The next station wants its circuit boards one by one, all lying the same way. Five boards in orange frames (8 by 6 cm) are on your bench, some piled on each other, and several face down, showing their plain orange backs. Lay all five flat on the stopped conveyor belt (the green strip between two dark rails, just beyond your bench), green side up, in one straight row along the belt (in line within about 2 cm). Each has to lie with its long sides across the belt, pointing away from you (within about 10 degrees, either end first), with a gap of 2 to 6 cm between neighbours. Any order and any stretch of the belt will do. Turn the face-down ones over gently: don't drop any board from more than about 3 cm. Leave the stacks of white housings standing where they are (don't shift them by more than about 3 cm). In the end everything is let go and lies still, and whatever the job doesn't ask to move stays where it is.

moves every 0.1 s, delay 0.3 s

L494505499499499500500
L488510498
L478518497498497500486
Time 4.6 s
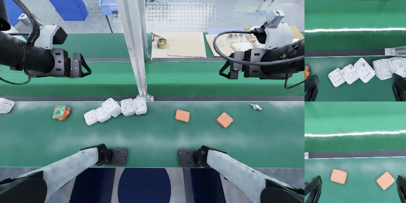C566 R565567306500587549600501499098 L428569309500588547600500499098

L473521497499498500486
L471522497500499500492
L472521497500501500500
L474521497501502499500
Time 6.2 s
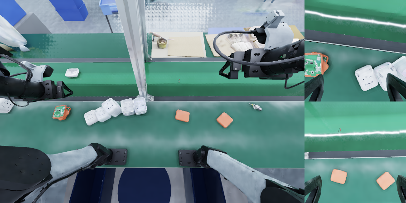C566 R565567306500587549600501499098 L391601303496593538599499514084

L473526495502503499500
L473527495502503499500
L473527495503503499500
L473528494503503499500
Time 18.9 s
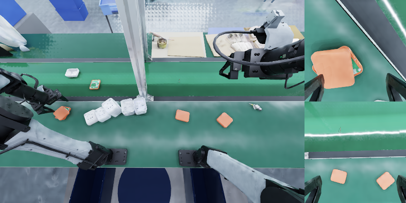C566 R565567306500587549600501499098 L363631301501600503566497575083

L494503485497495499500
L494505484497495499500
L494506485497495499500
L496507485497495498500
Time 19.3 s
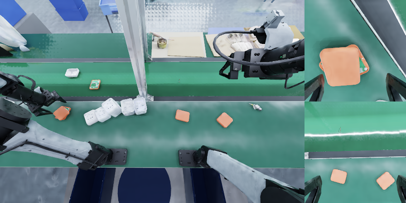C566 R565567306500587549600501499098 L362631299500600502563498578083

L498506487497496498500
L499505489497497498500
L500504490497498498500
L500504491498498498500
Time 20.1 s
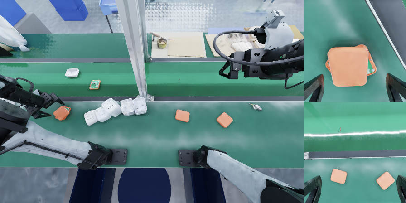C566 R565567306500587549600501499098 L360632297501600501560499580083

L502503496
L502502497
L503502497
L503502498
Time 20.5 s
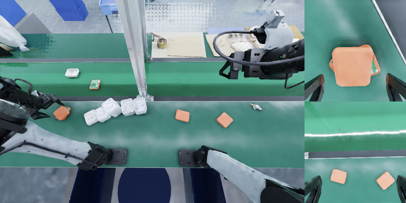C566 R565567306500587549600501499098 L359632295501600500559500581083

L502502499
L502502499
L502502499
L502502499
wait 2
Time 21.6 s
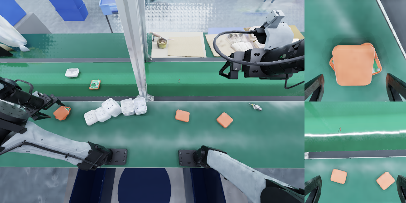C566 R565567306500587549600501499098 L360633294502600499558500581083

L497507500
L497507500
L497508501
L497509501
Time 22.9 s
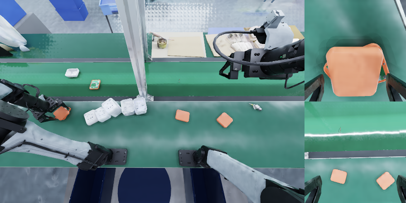C566 R565567306500587549600501499098 L361639293503600498558500581083

hold
hold
L500500500500500500463
L500500500500500500463
L500500500500500500482
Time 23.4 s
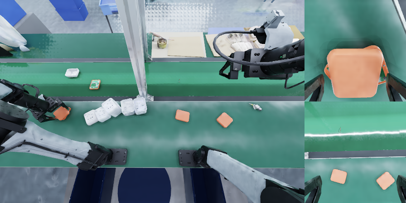C566 R565567306500587549600501499098 L361639293502600499558500581083

L500500500500500500487
L499500500500500500487
L499500500500500500487
R497501500500500502500 L504491503502501501490
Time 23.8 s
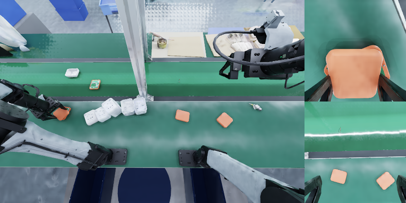C566 R565567306500587549600501499098 L361639293502600499558500581061

R494503500500500503500 L508482506503503501490
R488505499500499507500 L517471511506506502490
R482508499501500510500 L524460515508508504490
R482506499501500510500 L521460515509508505490
R478505497502499512500 L525459519511509504490
R474504497503499514500 L530462517511510503490
R469506497503499517500 L537462518512511502490
R467506497502499518500 L540460520513513503490
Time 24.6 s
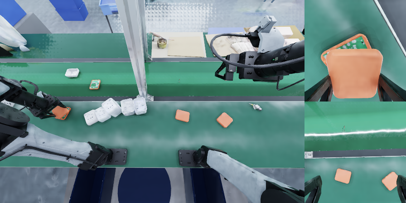C566 R562569306495588548600506499098 L365632295499600502562499578061

R467506496501499519500 L541461519514513503490
R466505496501499520500 L542464517514513502490
R466505496501500520500 L544466515515514502490
R466504495501500520500 L544467515515514502490
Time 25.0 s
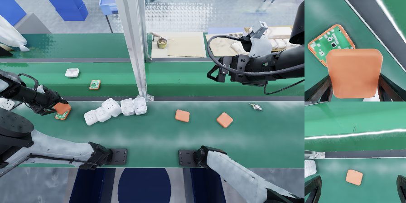C566 R555572306483585550598519500098 L374624298496599511570495572061

R467504494500499521500 L545469515516515502490
R467504494499499521500 L545470515517516502490
R467504494499499521500 L547472513517516501490
R467503494499499520500 L548473512517517500490
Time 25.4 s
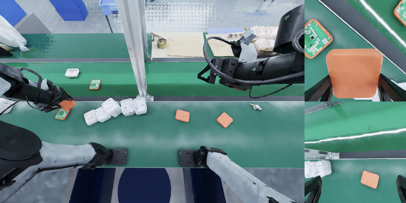C566 R547575306470581551594535501098 L386616301495598522578490562061

R468503493498499520500 L549475510518517500490
R469502492498498521500 L550477509518518500490
R469503492497498521500 L552478507518519499490
R469503491497497521500 L552479507518519499490
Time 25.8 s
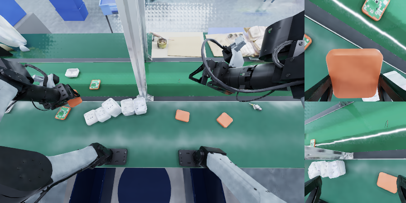C566 R539577306456574551587550502098 L398610303497593535586485548061

R469502490496497520500 L552481506518520498490
R471502489495497520500 L553482504518520498490
R471502489495497520500 L554484502519521497490
R472503489495496520500 L554484501519522497490
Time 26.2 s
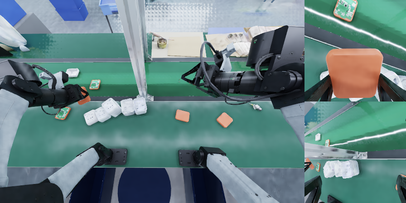C566 R531580305443565550577564503098 L412607304502587550593480531061

R472503488494495520500 L555485499519523496490
R473503488494495520500 L555486498519524495490
R473503487493495519500 L555487496519524494490
R474503485493494519500 L554486495518525494490
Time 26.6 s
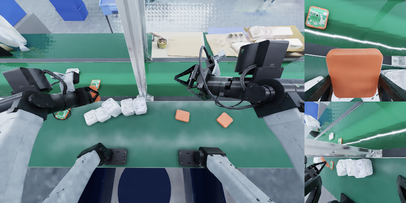C566 R524581305432555548565576504098 L425604305512577562597477509061

R475503485492494519500 L554486493518525494490
R476504484492493519500 L553487492518525494490
R476505484491493518500 L552487490517525493490
R477505483491493517500 L551488488516525492490
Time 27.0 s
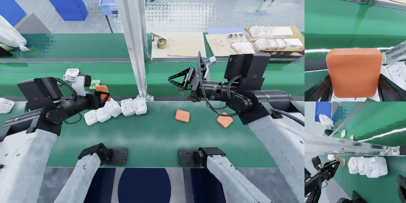C566 R516583304422544545551586505098 L439603305528565571596475484061

R479505483490492515500 L549487486516526492490
R482505483490493514500 L549487484515526492490
R483505484491493513500 L547486483515527491490
R484506484491493513500 L546486481514527491490
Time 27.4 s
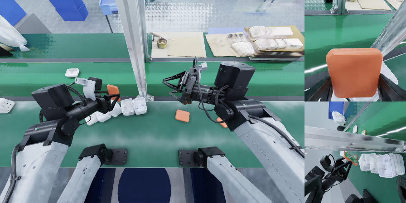C566 R510585302414531540536593506098 L452601304546550573589477460061

R485506484491493512500 L545487479513527491490
R486507484490493511500 L544486477513527491490
R487508485490493510500 L542486476512527490490
R488509486490494509500 L540487475510527490490
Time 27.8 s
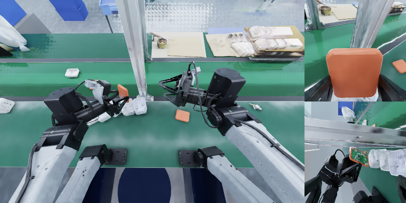C566 R505585300408520534524597507098 L464599303565535568576481437061

R489509486490494509500 L537487474508527490490
R491509487491495508500 L533490475506526491490
R493509489491496505500 L525492478503521493490
R495508490491497504500 L522493480502519494490
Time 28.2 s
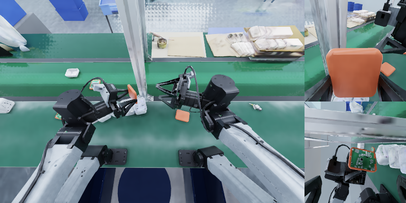C566 R501586298405510530513599506098 L475594299581518555557491419061

R495505491494497504500 L520493482503518495490
R496505492495497504500 L519492483503517495490
R496507493494497503500 L516494484501515496490
R497506494494498502500 L513496485500512497490
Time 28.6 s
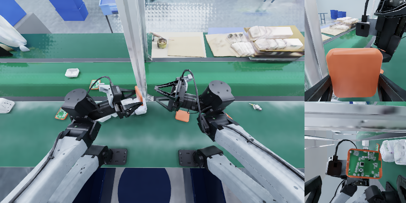C566 R500586296404505527506600503098 L482593297591509541542494409061

R497505494495498502500 L512495487500512497490
R497504494497498502500 L512494489502512497490
R497505494497498502500 L513494490502512497490
R497505495497498502500 L511495489501511498490
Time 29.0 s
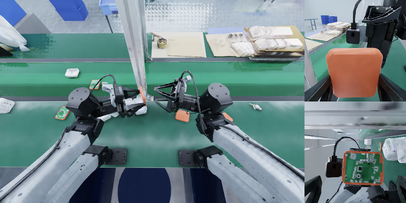C566 R499587295403503526503600501098 L486591296595505532533496406061

R498502497 L509495489500509499490
R499502498 L506494490500507499490
R499501498 L505493491501506499490
R499500498 L505493492501506499490
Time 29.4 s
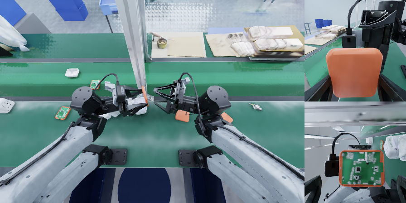C566 R498588294403501525501600499098 L488591296596502526526498404061

L505493492501506499490
L504493494501505499490
L502494496501503499490
L501495499
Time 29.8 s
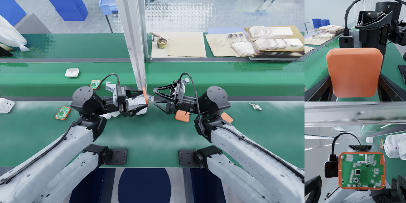C566 R498588294403501524501600498098 L489591294597502524524497403061

L501496500
L501496501
L500496502
L500497502
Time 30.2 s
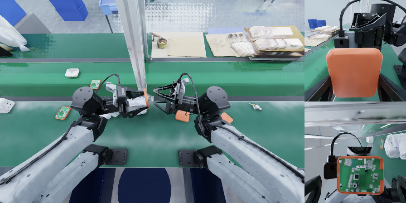C566 R498588293403501524501600498098 L489590293598501520520497402061

L500498501
hold
hold
R493500499
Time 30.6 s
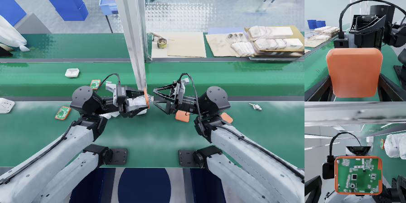C566 R498588293403501524501600498098 L490590293598501520520498402061

R486500499500500499500
R484499500
R485497505501502498500
R488495508503504499500
R491491509504504500500
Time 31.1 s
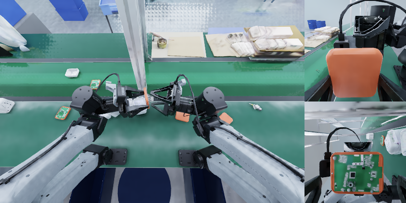C566 R495589291402502520501600497098 L490590293598501520520498402061

R495489509505504500464
R497489509504504500464
R499496507502503500483
R499498506501503499487
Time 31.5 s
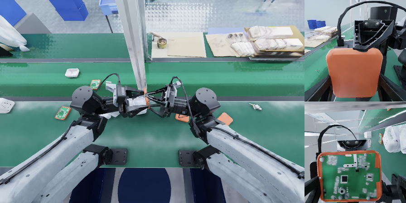C566 R491589290402503520502600495089 L490590293598501520520497402061

R499499506501503499487
R499498506501503499487
R499498506501503500490 L500500500501500500519
R499498506502503500490 L500500500501500500519
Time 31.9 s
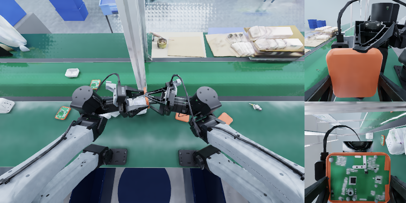C566 R491588291402502520502600497076 L489590293598501520520497402061

R500498506 L499500499501500500513
R501496503
R507498504504500498490 L496506494499501501500
R513501507506499496490 L494511488498502502500
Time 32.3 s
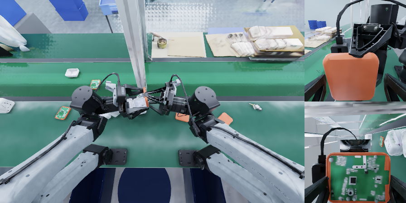C566 R490589292403504522503600496076 L489589293598500520520498402078

R520506513512498492490 L490521479496502503506
R526510521518499489490 L487530472496502504506
R525511524522497487490 L481537480494497506500
R522510520525493487490 L476537493494492507500
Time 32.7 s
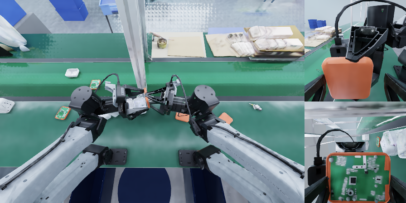C566 R492591293403508522507600497076 L489589292598501520520497402079

R519507520528491488490 L472529509497487508500
R517505521529490488490 L471522519499484509500
R515505523528489488490 L469513526501483510500
R514504526529489488490 L467504532503482511500
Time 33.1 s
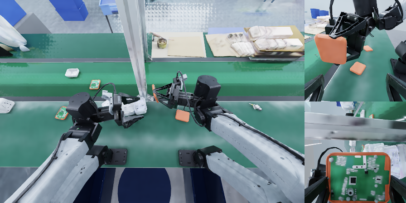C566 R500598302406521526523597506076 L482598288596510526527488404083

R512505530529488488490 L465503533503483511500
R511507531529487487490 L465505532501483511500
R509509533528486486490 L463507530499484511500
R508511535528486486490 L462507529497484511500
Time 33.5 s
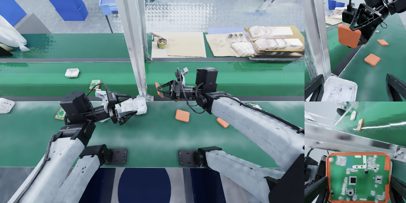C566 R505604310408532523537589525076 L473601294589519542545488411083

R506513535527485485490 L460506527498484512500
R505515533525485485490 L459506525497485512500
R503516531523484484490 L458508522496486511500
R500517530522483484490 L457509521495486511500
